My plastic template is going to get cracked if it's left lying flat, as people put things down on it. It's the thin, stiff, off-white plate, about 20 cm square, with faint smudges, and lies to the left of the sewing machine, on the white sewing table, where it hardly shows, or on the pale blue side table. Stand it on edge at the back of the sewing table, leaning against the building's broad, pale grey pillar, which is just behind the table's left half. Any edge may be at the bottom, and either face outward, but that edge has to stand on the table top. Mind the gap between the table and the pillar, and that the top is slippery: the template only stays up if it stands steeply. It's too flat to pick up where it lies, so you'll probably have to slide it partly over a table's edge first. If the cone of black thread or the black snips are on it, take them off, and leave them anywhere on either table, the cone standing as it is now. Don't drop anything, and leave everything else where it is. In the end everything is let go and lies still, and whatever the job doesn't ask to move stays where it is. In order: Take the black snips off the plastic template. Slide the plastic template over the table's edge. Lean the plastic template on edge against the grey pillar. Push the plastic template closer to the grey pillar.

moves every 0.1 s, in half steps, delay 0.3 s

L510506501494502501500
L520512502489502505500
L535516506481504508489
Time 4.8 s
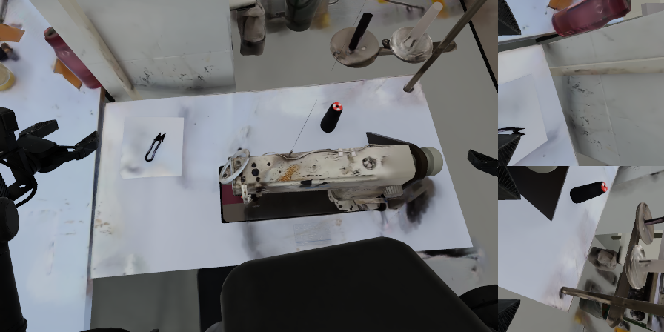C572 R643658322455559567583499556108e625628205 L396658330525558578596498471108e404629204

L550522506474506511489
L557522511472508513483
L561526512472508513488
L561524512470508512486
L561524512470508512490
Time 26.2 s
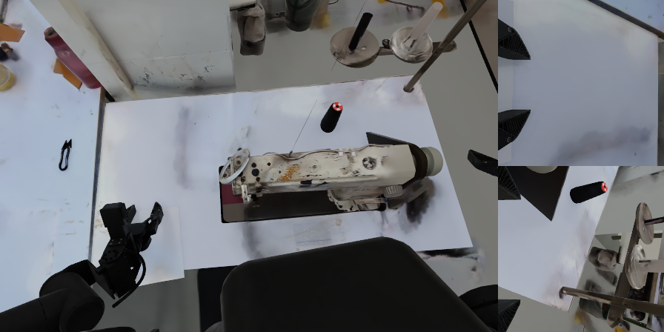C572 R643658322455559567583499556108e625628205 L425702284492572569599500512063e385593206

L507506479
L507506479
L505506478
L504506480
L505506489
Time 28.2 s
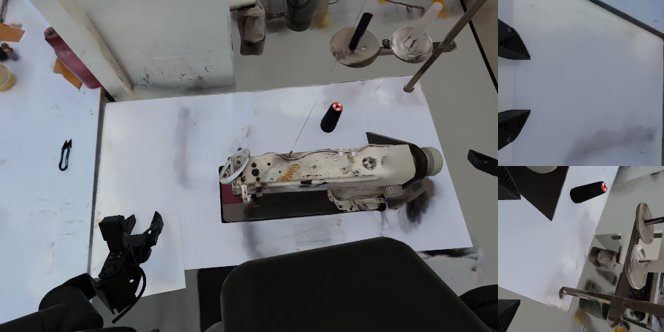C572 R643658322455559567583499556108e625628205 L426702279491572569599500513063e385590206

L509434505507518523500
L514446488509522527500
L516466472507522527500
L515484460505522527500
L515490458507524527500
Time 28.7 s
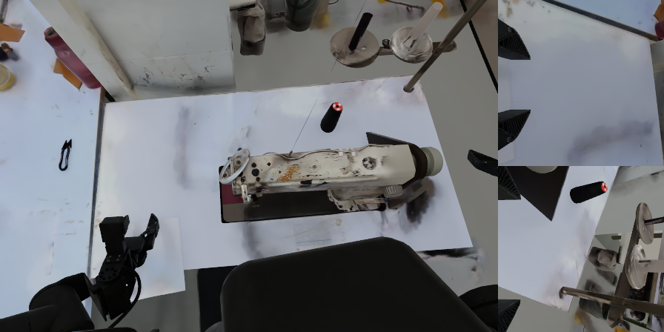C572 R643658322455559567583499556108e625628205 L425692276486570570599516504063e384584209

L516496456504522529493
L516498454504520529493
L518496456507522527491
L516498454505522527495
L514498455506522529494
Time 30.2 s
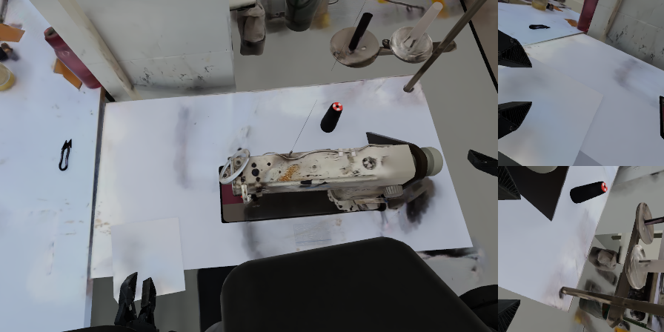C572 R643658322455559567583499556108e625628205 L431690235482547586545582465042e388596195

L510498467505516523500e518508454
L501500472503512521500
L502498482506510515500
L503498488506508513500
L503498490505506511500
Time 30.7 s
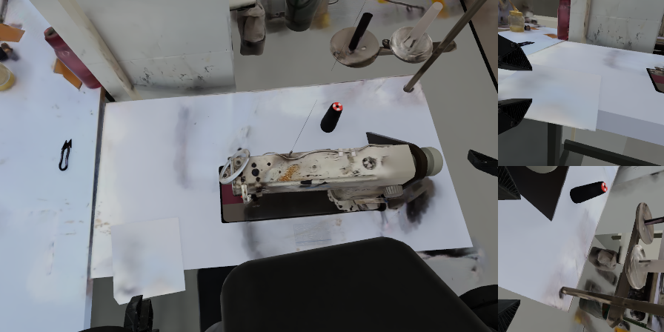C572 R643658322455559567583499556108e625628205 L433691224486541590521590462036e392600187

L502496496505506509500e512494469
L500496498505506509500e512492469
L497498494503504508500
L500498496503504508500
L500496502503504506500
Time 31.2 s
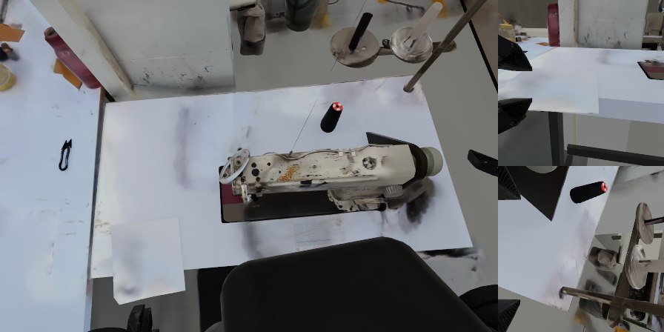C572 R643658322455559567583499556108e625628205 L434691220489538592510592463036e394601181

L499496506e509494479
L499496510e508494481
L497496508
L499496510
L499496512
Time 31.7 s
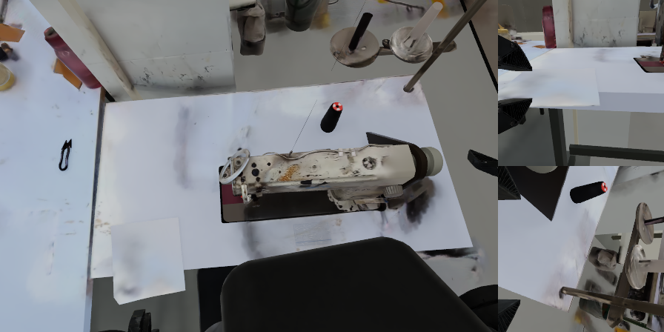C572 R643658322455559567583499556108e625628205 L434691217490538592505593462036e396600177

L499498510
L499498506
hold
hold
hold
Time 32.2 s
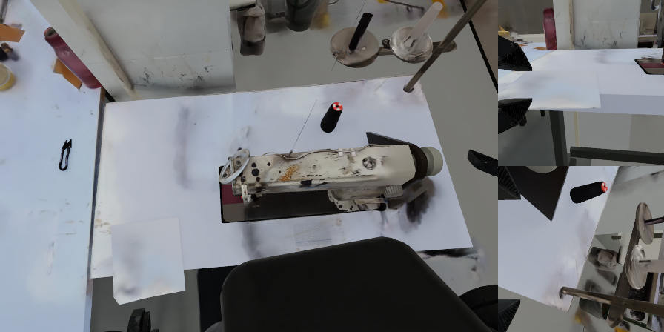C572 R643658322455559567583499556108e625628205 L434690218489536593504593464036e396600176

L500510500508500501500
L500520500514500502500
L500534502524500505500
L500542504530500504500e570554442
L497548508532498504500e581564446
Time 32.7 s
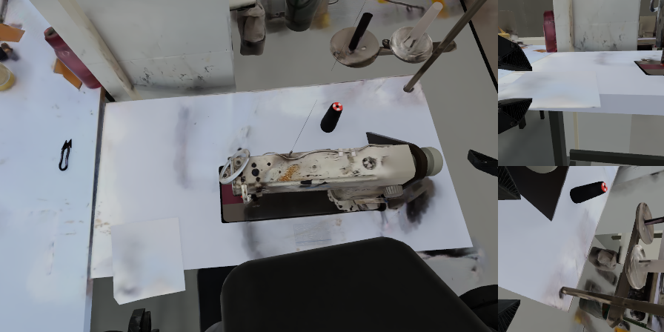C572 R643658322455559567583499556108e625628205 L434692218489532594504595468036e400603173

L489550509532496506500
L491532527524500505500
L489516539514500504500
L493504537512500503500e528514487
L496502530510498501500e533510480
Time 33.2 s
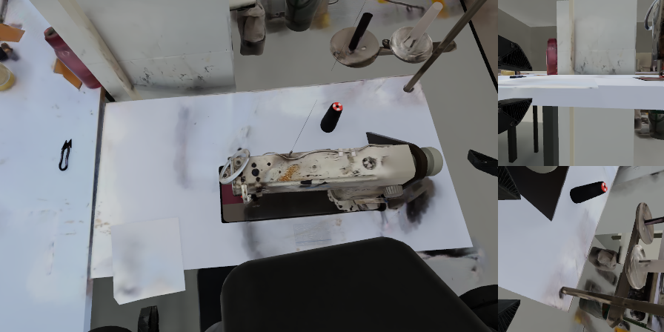C572 R643658322455559567583499556108e625628205 L434702219489508599502600492036e414615164

L489502509
L493500507
L499500512
L498500516e518496484
L498498518e523496481
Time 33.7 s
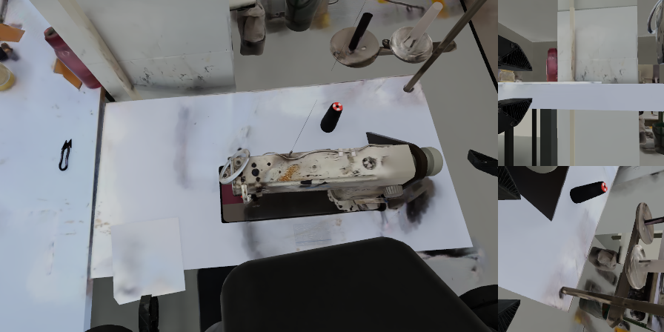C572 R643658322455559567583499556108e625628205 L433703226488501599500600499036e421620162

L491498511
L495498509
L499500506502500500464
L500500502502500500464e509502495
L500500502502500500475e509500495
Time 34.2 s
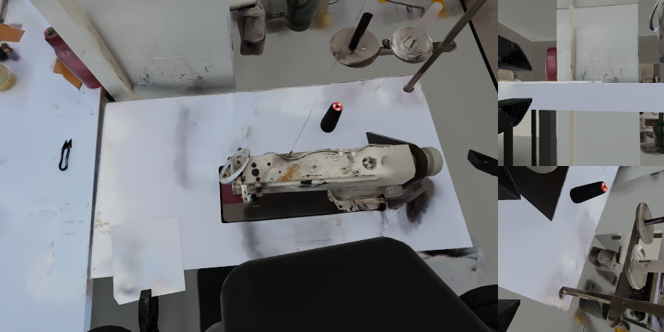C572 R643658322455559567583499556108e625628205 L432703229488501599500600499036e423619160

L498500500500500500494
hold
hold
hold
hold
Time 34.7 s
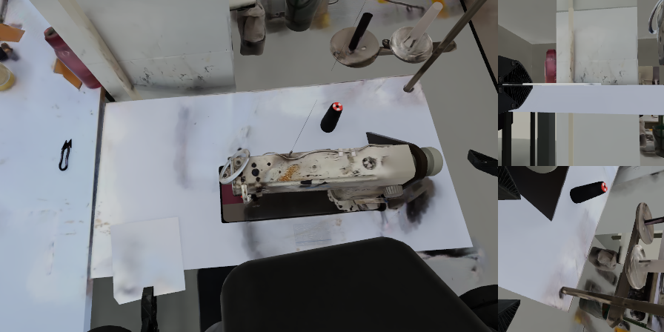C572 R643658322455559567583499556108e625628205 L433702230488499599500600501002e423618159

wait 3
L498480504
L497458508
L485440538498500498498
L475436569496500498498e460444495
L474446579498502500498e466458502
L477460572498500500498
L479468572498500500498
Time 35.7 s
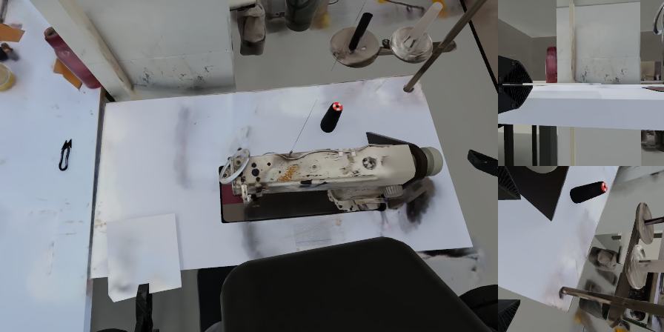C572 R643658322455559567583499556108e625628205 L429695237488505599500600495002e418612159

L488474545
L490478547500502498498
L488482561496502498498
L484472579498502500498
L492478549
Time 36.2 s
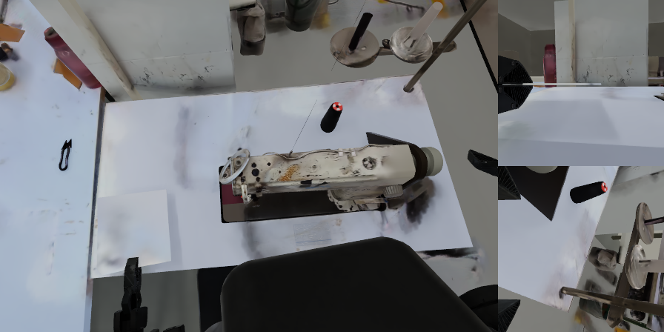C572 R643658322455559567583499556108e625628205 L424690250488511599501599489002e411606161

L496480552
L494486566502500498498
L490478583504502499498
L495480556
L499482556
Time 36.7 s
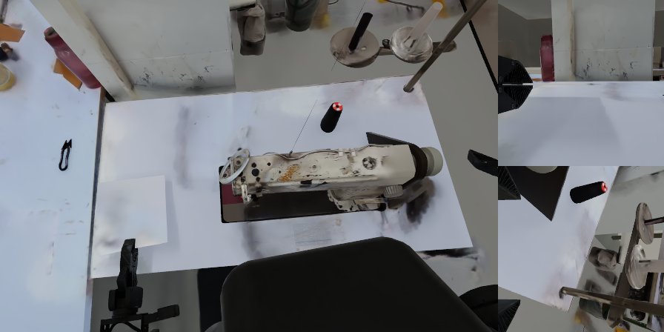C572 R643658322455559567583499556108e625628205 L421689265489515598502599485002e406606166

L500488568
L498482584
L501482555
L503482555504500500498
L506488567
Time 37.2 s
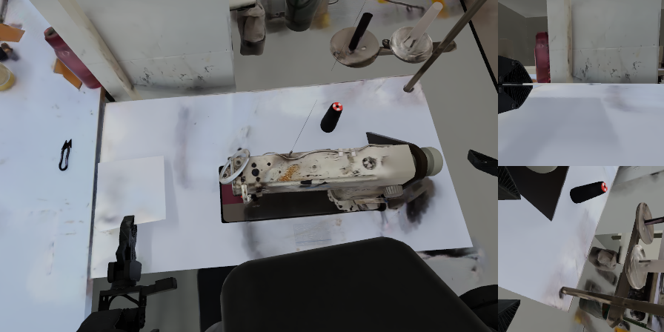C572 R643658322455559567583499556108e625628205 L419688280489515598502599485002e404610171

L506476585504502500498
L505480555
L510470552498502500498
L514468562490502499498
L514450580492502497498
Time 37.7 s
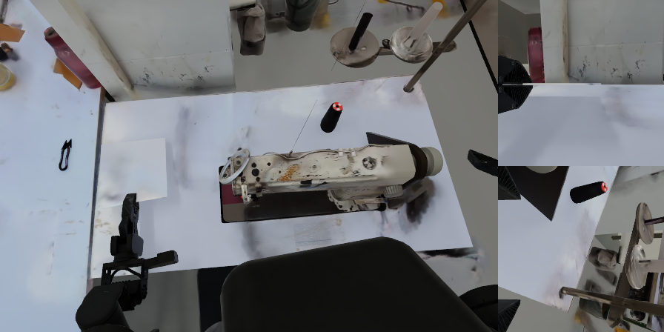C572 R643658322455559567583499556108e625628205 L419687294489517598502599484002e403615177

L509462554
L515448560490502499498
L520442579474502497498
L528412596474504495498
L527414590474502497498
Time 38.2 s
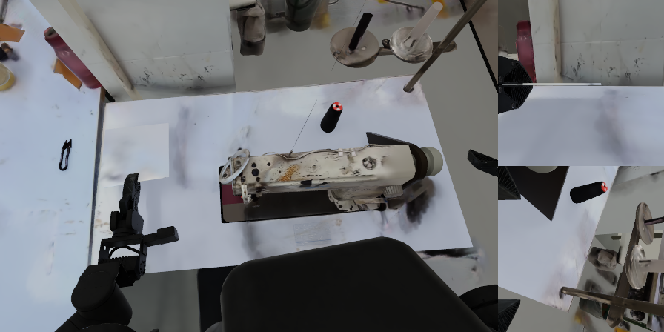C572 R643658322455559567583499556108e625628205 L421684305489533594503594467002e399615185

L530414586474502497498
L532416585474504495498
L532418585476504497498
L532422585476502497498
L532428583476500497498
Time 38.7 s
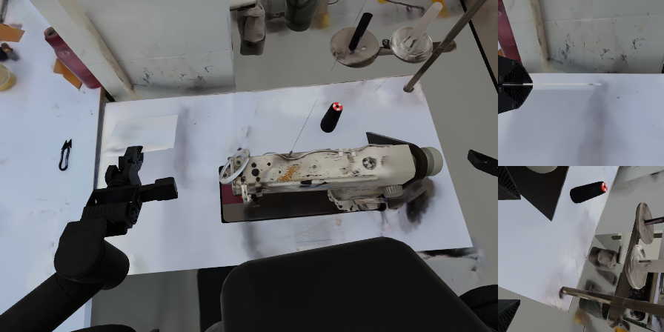C572 R643658322455559567583499556108e625628205 L427671324493563577507578438002e394614205

L530432580478502497498
L523448561488502499498
L523454561488502499498
L533464562476502497498
L523460557486500500498
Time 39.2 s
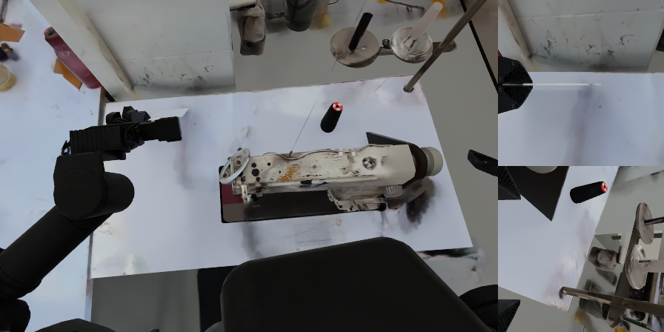C572 R643658322455559567583499556108e625628205 L434659339495581559509559420002e399618231

L523464559488500501498
L533478561476502499498
L530474554484502498498
L524480549490500499498
L525494543488500499498e531464556
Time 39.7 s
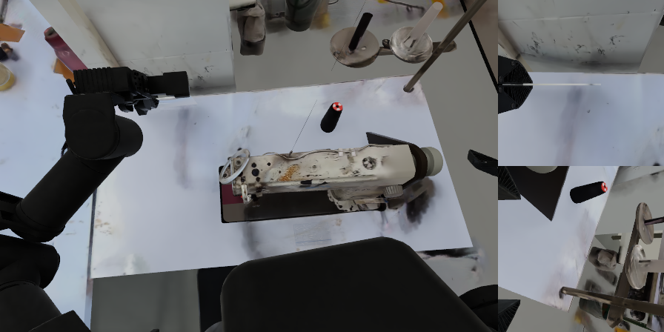C572 R643658322455559567583499556108e625628205 L441656350498593537510537408002e407616251

L527492544492502499498e528460552
L515486540496500501498
L514490530496502501498
L513494524496502501498
L511494522
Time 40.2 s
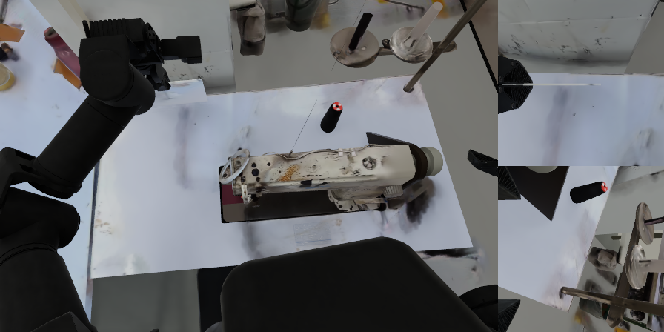C572 R643658322455559567583499556108e625628205 L446655358499596527511527404002e416610265

L512494520500500500498e508472519
L510494519498500500498e506468519
L501488522
L507490521502502502498
L508494515
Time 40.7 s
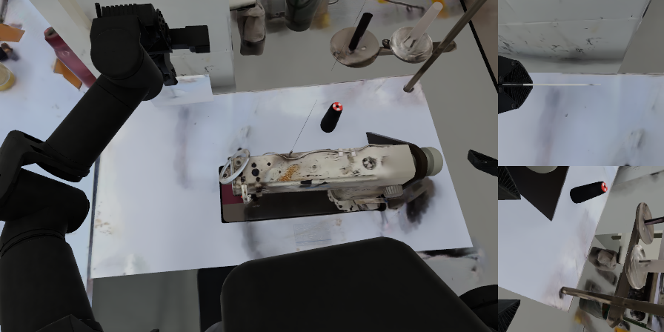C572 R643658322455559567583499556108e625628205 L450656362500598520511520403002e421606271

L503492510
L501492508
L501490508
L501490508
L501492508
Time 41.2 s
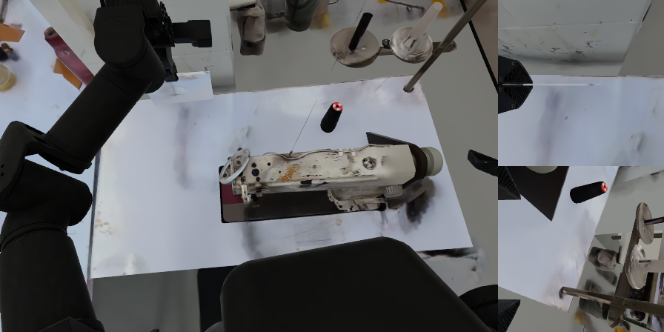C572 R643658322455559567583499556108e625628205 L450656364499598520510520402002e423604273

L501494504
L502496502
hold
hold
hold
hold
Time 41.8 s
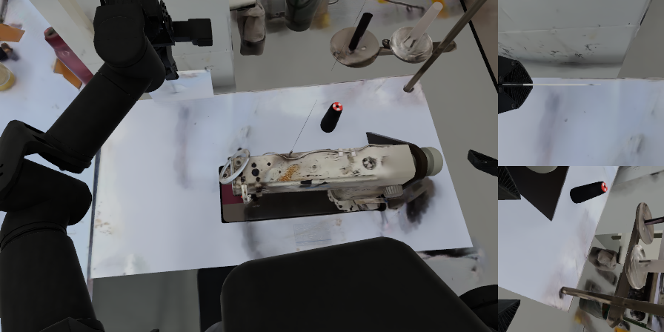C572 R643658322455559567583499556108e625628205 L451655365499598521510521403002e423604273

L500506504498500500498
L499510508496500500498
L499512508494500499498
L499512510494500499498
L501508506
Le498488504
L502500500500500500522e494490501
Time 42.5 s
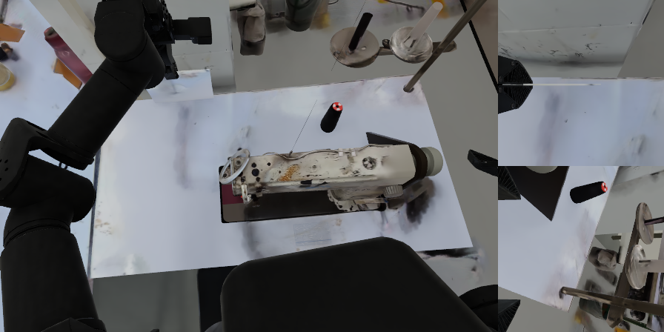C572 R643658322455559567583499556108e625628205 L450657366499598518510518402002e424603275

L494496499500498500522
L498500500500500500518
L498500500500500500507
L500502498
hold
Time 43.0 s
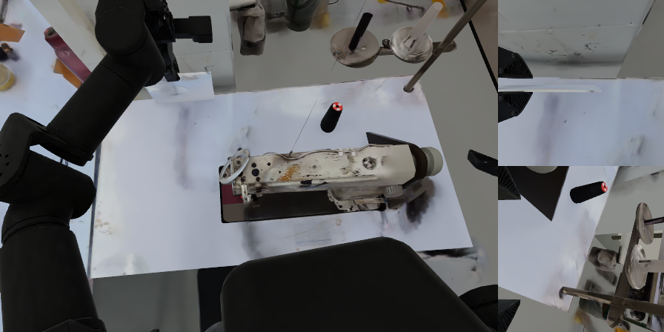C572 R643658322455559567583499556108e625628205 L451657367500598518510517402021e425601276

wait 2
L498500516504500500500
L496498532510500501500
L499494540512500501500
L499490542512500501500
L499490526508500501500
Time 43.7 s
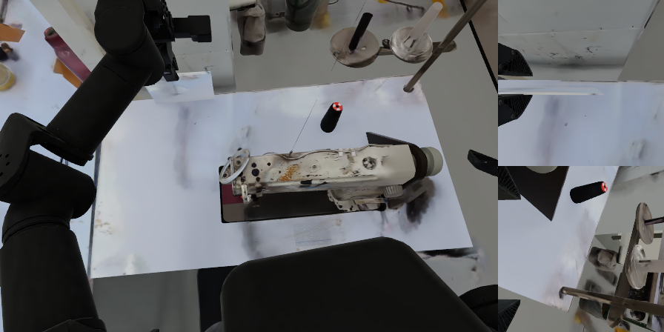C572 R643658322455559567583499556108e625628205 L450658370499598521510521403023e426601276

L497490522508500499500
L499492526508500499500
L499494524506500501500
L502494516
L500490514506500501500
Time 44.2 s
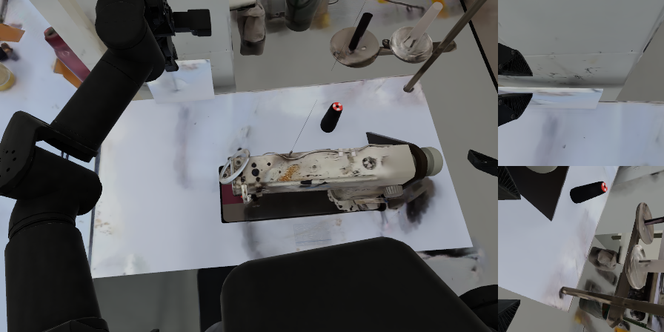C572 R643658322455559567583499556108e625628205 L449657376499596528510528404023e428601277

L500492516506500501500
L500494516506500501500
L500494518506502501500
L500492516
L501494508
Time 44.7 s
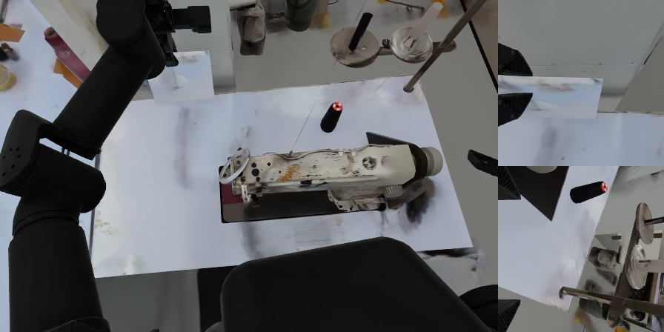C572 R643658322455559567583499556108e625628205 L449656381498595532510532406023e429601278

L501492506
L503494504
L503494504
L504494502
L502494502
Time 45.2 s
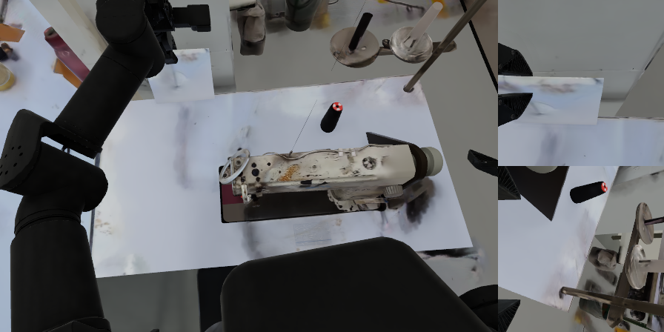C572 R643658322455559567583499556108e625628205 L448656382498594533509533406023e430601278

L502496502
hold
hold
L500488500
L500476500
L501464494502500500500
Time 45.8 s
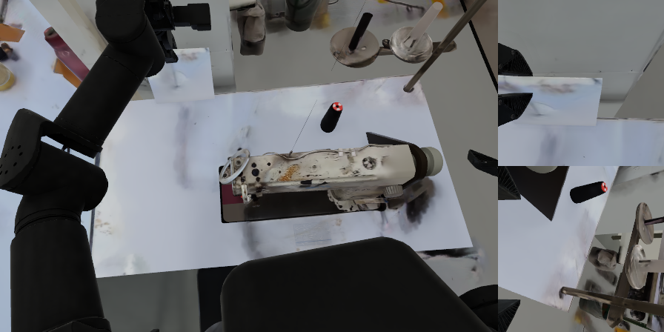C572 R643658322455559567583499556108e625628205 L449655383498594534509534406023e430600278

L499462488504498500500
L500464464508498501500
L503466444512500501500
L504484450508502501500
L508484451508502501536
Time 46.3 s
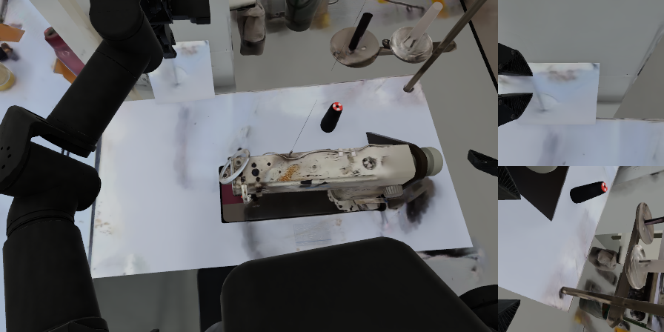C572 R643658322455559567583499556108e625628205 L449646379498593537510537408023e426600276

L505476442512500501536
L507476442512500501526
L508482451510500501540
L505484458508500501536
L502490464506502501526
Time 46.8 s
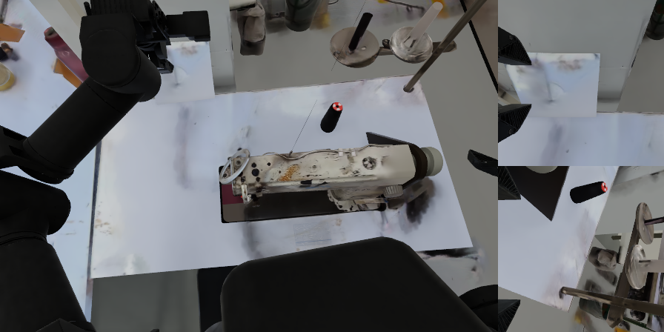C572 R643658322455559567583499556108e625628205 L451639366497589546509546412056e414602268

L501494472504500500510
L501496478504500500500e483490488
L502500486e487488494
L499496490502500502516
L499494488502498500516
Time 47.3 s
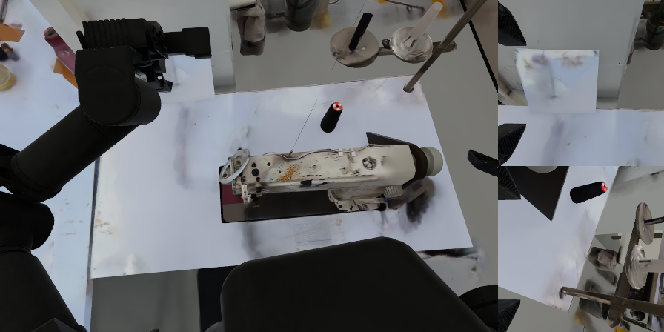C572 R643658322455559567583499556108e625628205 L452636359497586551509551415091e409603263

L500494486504500500513
L499494488504500500505
L498498486
L497502490
L499504496
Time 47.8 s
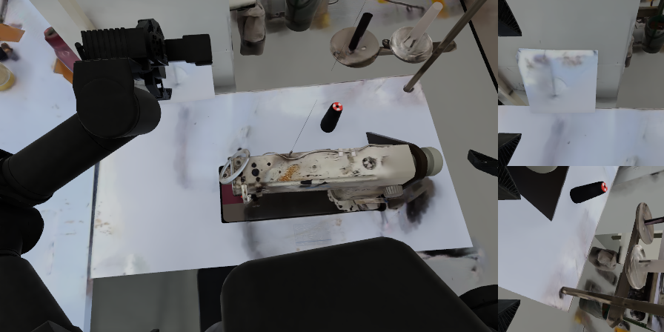C572 R643658322455559567583499556108e625628205 L452634356496584554508554416107e407601262

L498506498
L498506498
L498504498
L498504498
L498504498
L500504498
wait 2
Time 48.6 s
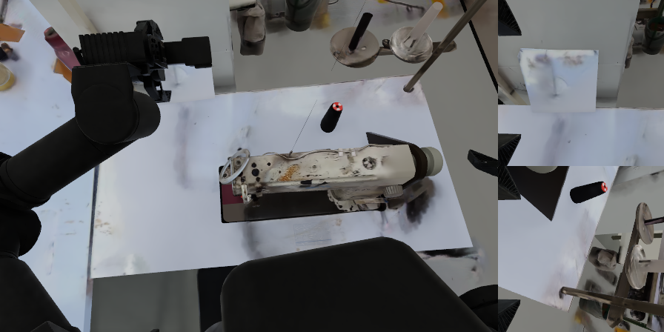C572 R643658322455559567583499556108e625628205 L452634355496584554509554416108e406601261

hold
hold
hold
hold
hold
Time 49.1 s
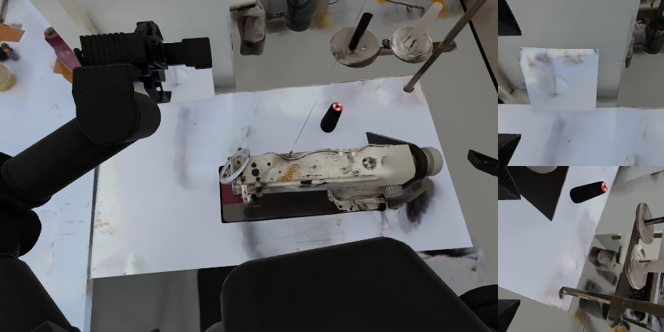C572 R643658322455559567583499556108e625628205 L452634355496584554509554416108e406601261

hold
hold
hold
hold
hold
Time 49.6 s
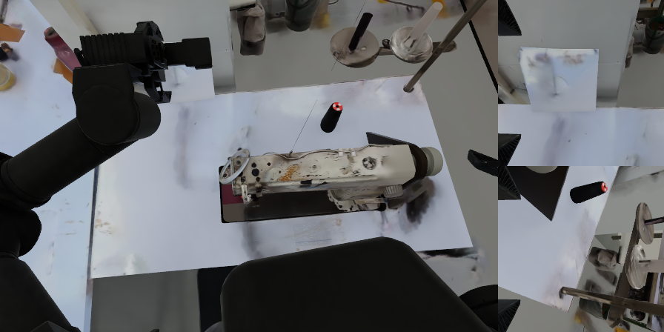C572 R643658322455559567583499556108e625628205 L452634355496584554509554416108e406601261

hold
hold
hold
hold
hold
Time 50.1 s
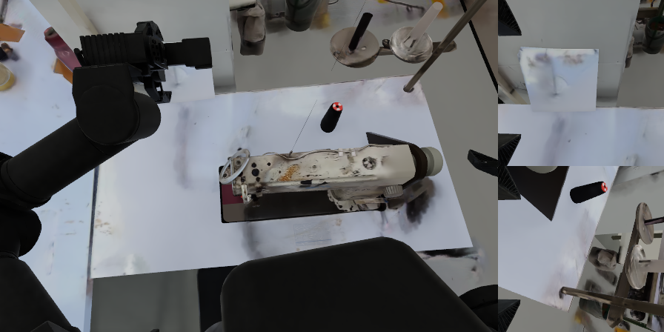C572 R643658322455559567583499556108e625628205 L452634355496584554509554416108e406601261

done
